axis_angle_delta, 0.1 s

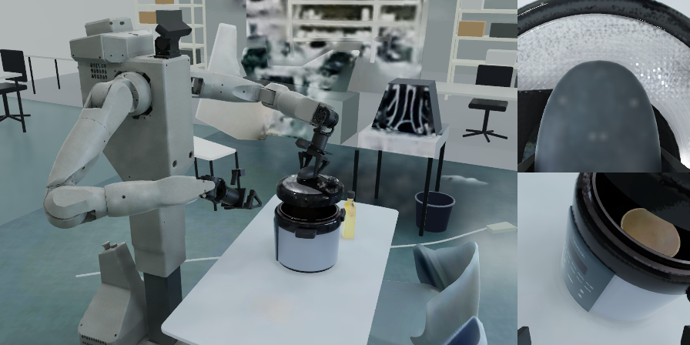R 466 -100 272, 37 77 -52, 93 -28 25, 83. L 623 79 353, -17 -40 -90, -92 39 0, 57. Base. Camera 1126 -1584 984, -37 87 -34, 92 39 0

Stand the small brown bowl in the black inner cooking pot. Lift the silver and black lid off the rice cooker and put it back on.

right position: -1.4 -0.3 -1.4; rotation: 0.61 0.31 -0.72 2.7; gripper: 8.5
left position: -0.1 -0.4 -0.8; rotation: 0.12 0.99 0.12 0.5; gripper: 4.4
base: 0.0 0.0 0.0
